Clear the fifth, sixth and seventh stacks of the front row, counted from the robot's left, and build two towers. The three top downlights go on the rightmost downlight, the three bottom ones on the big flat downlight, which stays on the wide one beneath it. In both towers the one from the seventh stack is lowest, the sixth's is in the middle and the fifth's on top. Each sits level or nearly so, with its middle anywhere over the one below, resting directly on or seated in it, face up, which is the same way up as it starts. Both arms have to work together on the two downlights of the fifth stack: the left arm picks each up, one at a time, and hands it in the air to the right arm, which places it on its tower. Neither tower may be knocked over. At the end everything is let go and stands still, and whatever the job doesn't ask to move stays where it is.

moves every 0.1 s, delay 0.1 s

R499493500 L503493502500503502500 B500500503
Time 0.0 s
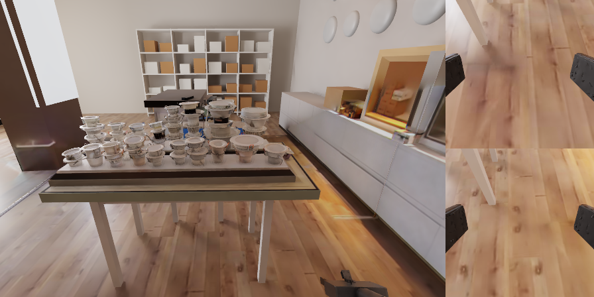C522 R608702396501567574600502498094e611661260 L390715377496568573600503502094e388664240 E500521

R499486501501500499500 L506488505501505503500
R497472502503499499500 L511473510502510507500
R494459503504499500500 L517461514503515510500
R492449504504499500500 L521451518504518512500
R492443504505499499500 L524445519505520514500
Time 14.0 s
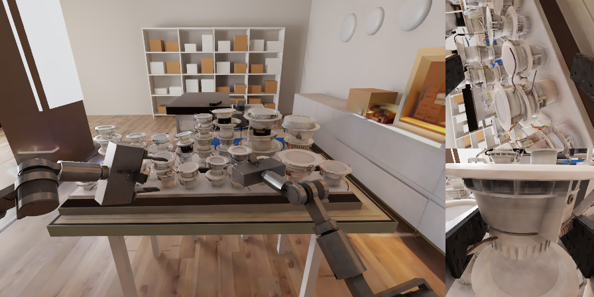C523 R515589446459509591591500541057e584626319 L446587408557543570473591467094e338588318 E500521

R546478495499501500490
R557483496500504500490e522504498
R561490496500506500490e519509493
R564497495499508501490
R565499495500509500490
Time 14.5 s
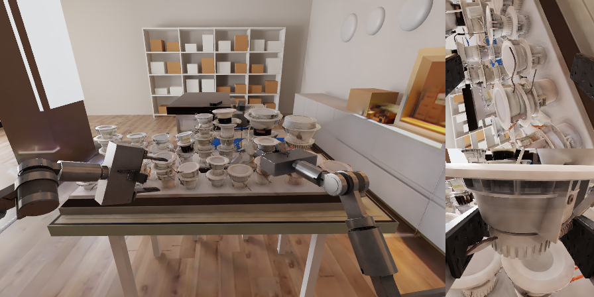C523 R542579443464509593593500536057e595627319 L446587408557543570473591467094e338588318 E500521

R565501495500510500490
R565501495500510500490
R563501495500510500490e515508490
R565500494500510500490e514508490
R564501494500510500490
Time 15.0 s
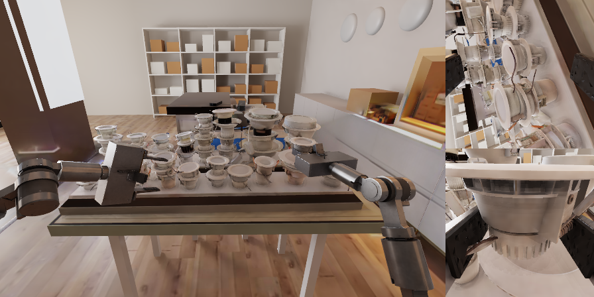C523 R576579441482509598598500518057e607632314 L446587408557543570473591467094e338588318 E500521

R563501495500510500490
R558504497500509500490
R556508498500508500490
R543512501500505501490
R531514504499503501490
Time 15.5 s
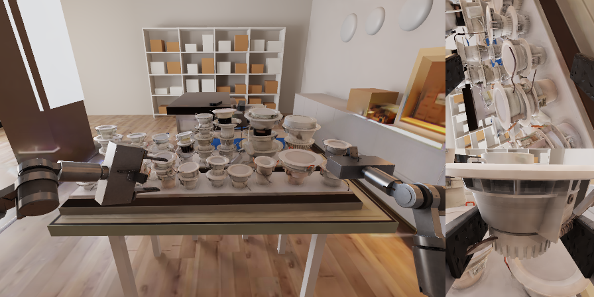C523 R607581439498508600600500502057e617634309 L446587408557543570473591467094e338588318 E500521

R518512504
R509509503
R504505502
R501501501
hold
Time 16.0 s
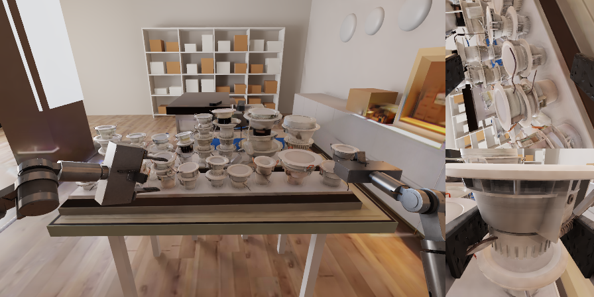C523 R614586441500510600600501500057e621635307 L446587408557543570473591467094e338588318 E500521

hold
hold
R500502503
R501504507
R501508515
R500512521
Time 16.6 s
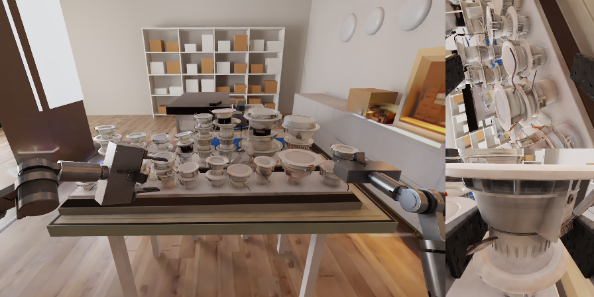C523 R615588443500509600600501500057e620635307 L446587408557543570473591467094e338588318 E500521

R500515520
R499516518
R500514511
R500512505
R500508502501500499523
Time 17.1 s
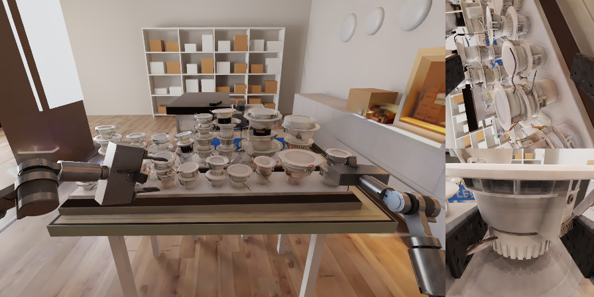C523 R615596452500510600600501500057e620634308 L446587408557543570473591467094e338588318 E500521

R500504501501500499523
R500502500500500500515
hold
hold
hold
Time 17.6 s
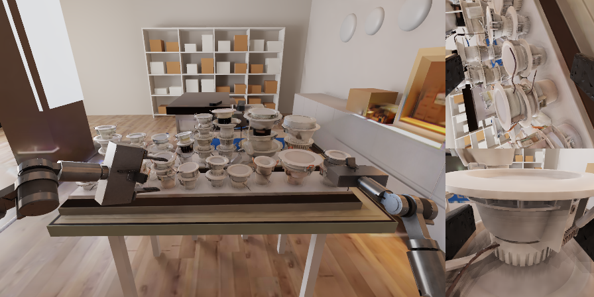C523 R614597452500508600600500500079e620635307 L446587408557543570473591467094e338588318 E500521

R500499495
R500499491
R500500480
R500500471
R499500462
R497500454
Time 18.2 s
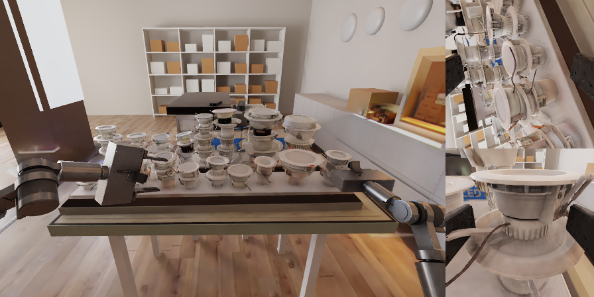C523 R613596442499508600600500501079e620640302 L446587408557543570473591467094e338588318 E500521

R487500457499500500506
R480502463498500500506
R464502476498499500500
R451504486
R443503494498498500500
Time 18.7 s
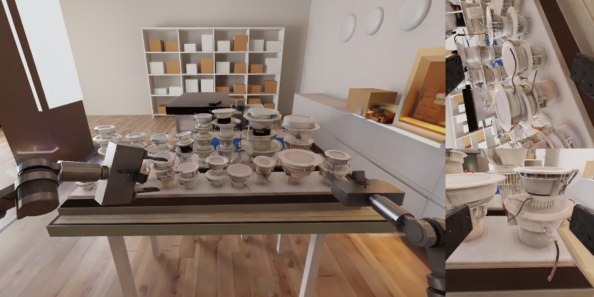C523 R603596423500510599600500500085e614647294 L446587408557543570473591467094e338588318 E500521

R436504497497498500500
R435503499497498501500
R437503499497498500500
R435503499497498500500
R435504499497498500500
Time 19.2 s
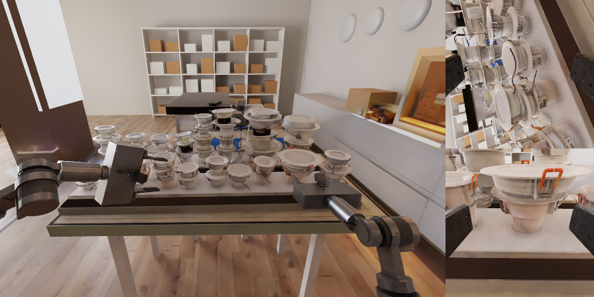C523 R569598422496516599600500504085e591647297 L446587408557543570473591467094e338588318 E500521

R435503499497498500500
R435503500497498500500
R437504504497499500500
R438504506496499500500
R443503507497499500500e477481514
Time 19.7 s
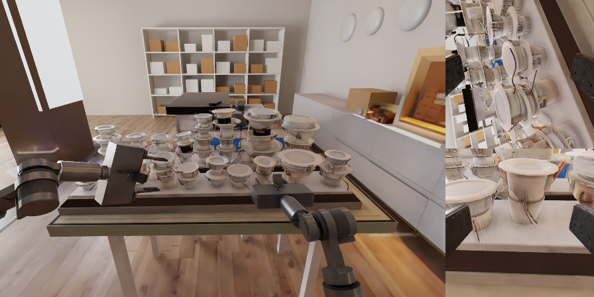C523 R536602423494523597600500506085e568641298 L446587408557543570473591467094e338588318 E500521

R450503509498500500500e487481517
R467502507498500499500
R481501504
R490500501e502495507
R498499500e507498507
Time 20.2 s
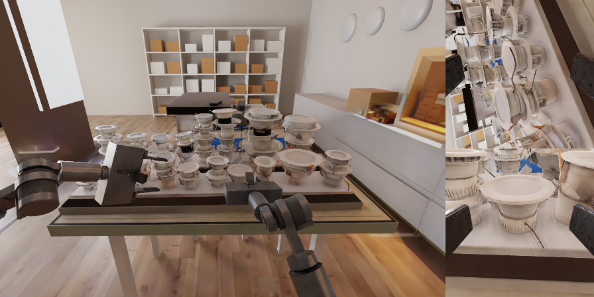C523 R516603426493526596600501507085e560634303 L446587408557543570473591467094e338588318 E500521

R501499501
hold
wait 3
R500505503501500500500
R499508505503500500500
R499517511507500500500
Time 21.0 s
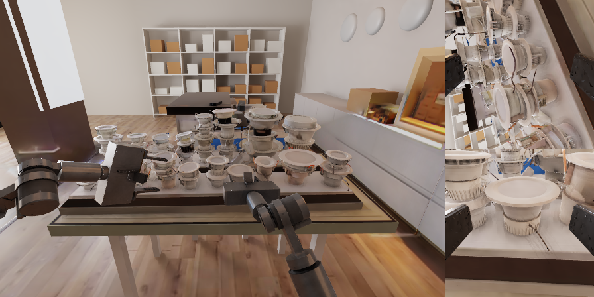C523 R516603427493524597600501507085e562634304 L446587408557543570473591467094e338588318 E500521

R499524516509500500500e523513498
R499523522508500500500e522506504
R501521528508500500500
R499513529506500500500
R499507529
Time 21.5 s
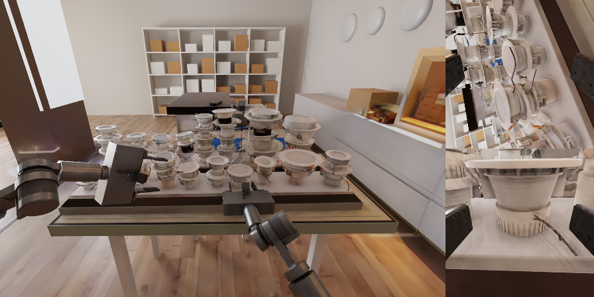C523 R515615438493511599600501507085e568637304 L446587408557543570473591467094e338588318 E500521

R498500525
R498498521
R499498514
R499498508
R499500503
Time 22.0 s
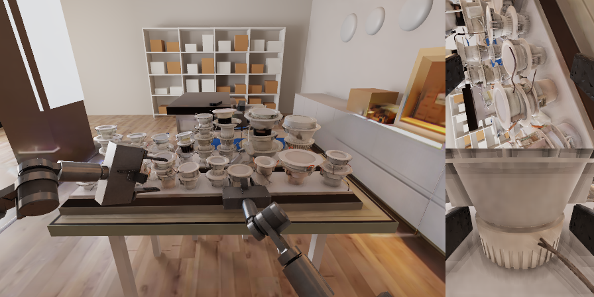C523 R515616449494509599600500506085e568631310 L446587408557543570473591467094e338588318 E500521

Re504499503
Re505499503
hold
hold
hold
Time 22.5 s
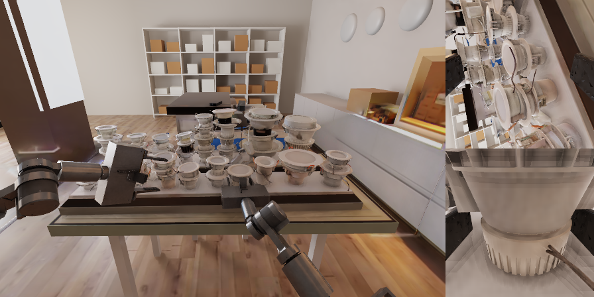C523 R514616449493509599600501507085e568630311 L446587408557543570473591467094e338588318 E500521

R500500500500500500460
R500500500500500500460
R501500500500500500460
R500500500500500500460
R500500500500500500460
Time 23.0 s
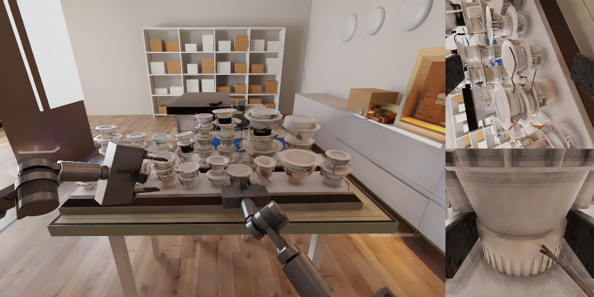C523 R514616449493509599600501507064e568630311 L446587408557543570473591467094e338588318 E500521

R500500500500500500460
R500498498
R501497495
R501495486
R501493478
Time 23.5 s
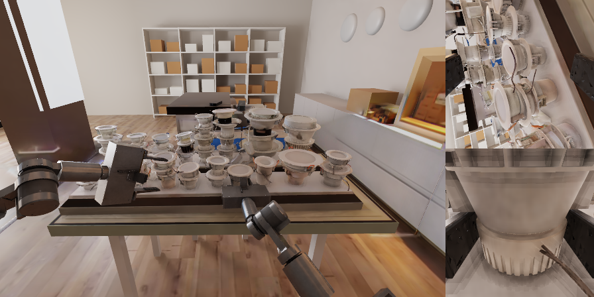C523 R515615447494509599600500506064e568631310 L446587408557543570473591467094e338588318 E500521

R501489471
R502486466
R507476471
R512465476
R521456485e514493512
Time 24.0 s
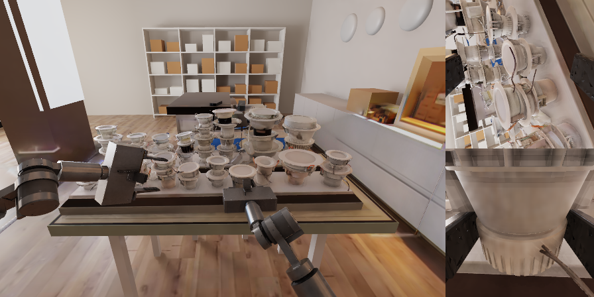C523 R517606432493510599600500507064e571637305 L446587408557543570473591467094e338588318 E500521

R527453492e516488518
R538454500501502500490
R543459504501503500490
R549465508500504500490
R551469510500504500490
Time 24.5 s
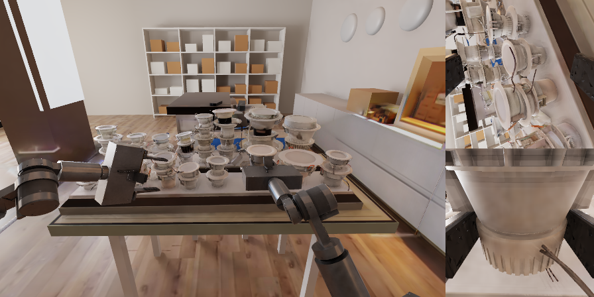C523 R535584430496510599600500504064e579631313 L446587408557543570473591467094e338588318 E500521

R553475510e518493509
R551482509500502500490e517497504
R552489509
R552495509
R548495508
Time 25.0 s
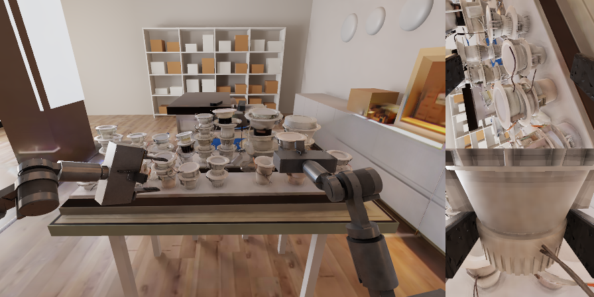C523 R562574436500510599600500500064e590628318 L446587408557543570473591467094e338588318 E500521

R542495507e520501499
R529496505e508502498
R517498503
R508500501
R502500500
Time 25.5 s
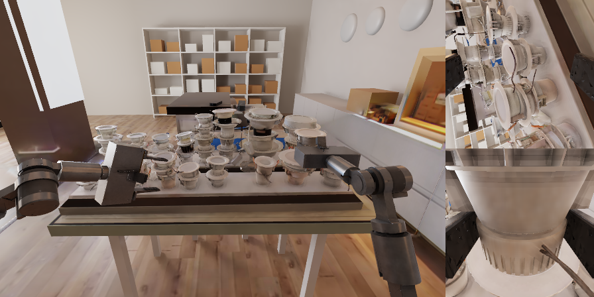C523 R577572438500510600600500500064e599628318 L446587408557543570473591467094e338588318 E500521

hold
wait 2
R500502504
R500504507
R500507514
R500512521
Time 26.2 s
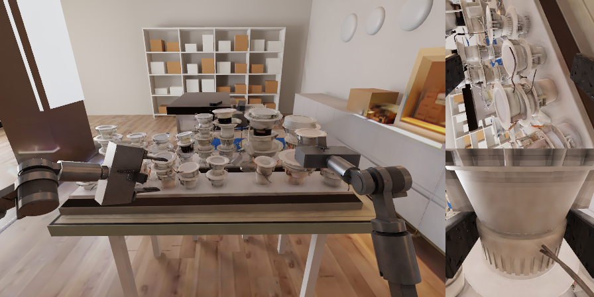C523 R578573440500509600600500500064e599628318 L446587408557543570473591467094e338588318 E500521

R500516525e491500500
R500518528e490499500
R499519523
R500517518
R500516510
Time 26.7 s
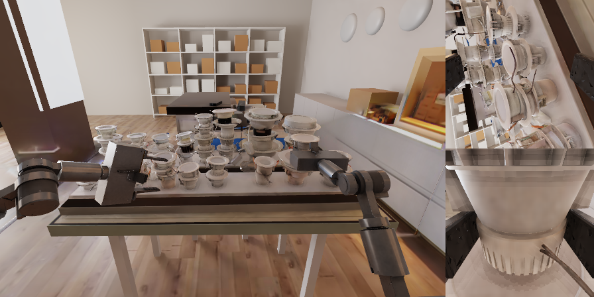C523 R579583453500510599600500500064e597628318 L446587408557543570473591467094e338588318 E500521

R500512504
R500507501500500500522
R500504500500500500522e492504497
R500502500500500500515e492503497
R499502500
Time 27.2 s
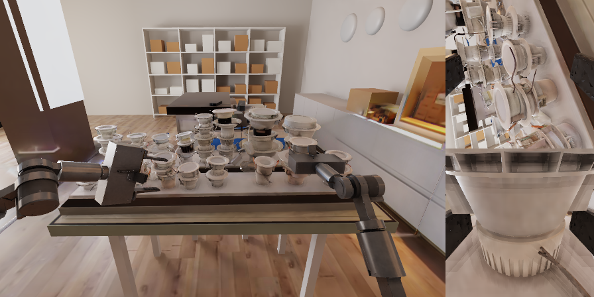C523 R578586455500509600600500500085e596629317 L446587408557543570473591467094e338588318 E500521

hold
hold
R500500496
R501500491
R500499480
R499499470
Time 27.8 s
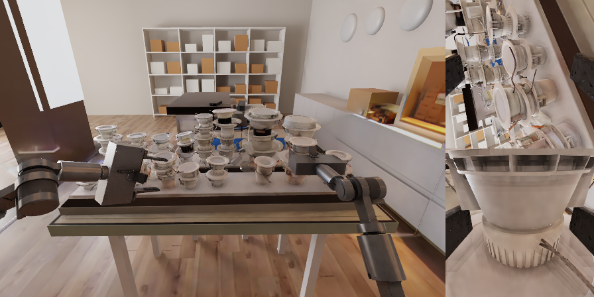C523 R578586452500509600600500500085e595631315 L446587408557543570473591467094e338588318 E500521

R499500461
R499500453
R492501453
R486501458499498500500e487516481
R471502469498496501494
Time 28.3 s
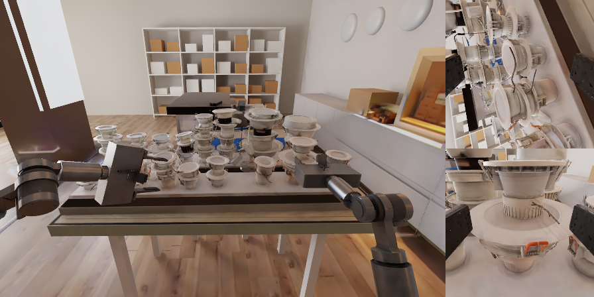C523 R576585430500509600600500500085e594639307 L446587408557543570473591467094e338588318 E500521

R458502479497495501494
R445502489497493500500
R438502496496493500500
R434501498496492500500
R434499498497492500500
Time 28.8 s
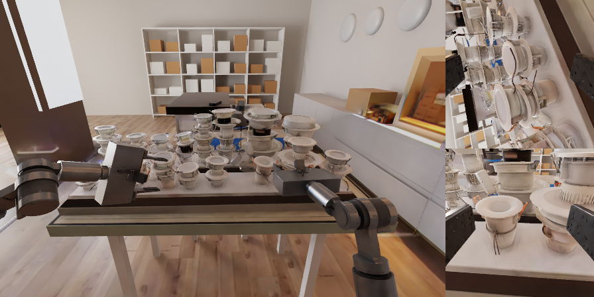C523 R550586422489515598599500512080e580639305 L446587408557543570473591467094e338588318 E500521

R435501499496493499500
R434501500496493499500e477483511
R436501505497494500500e479480512
R438502510497496499500
R446504512496498499500
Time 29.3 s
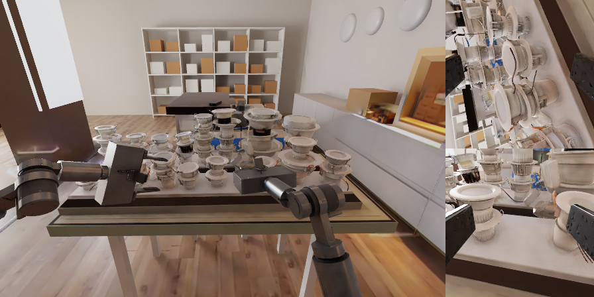C523 R516588423477522595597501523080e567631309 L446587408557543570473591467094e338588318 E500521

R452502512497499499500
R466501508e489482510
R480500505e499488510
R491500503
R498499501
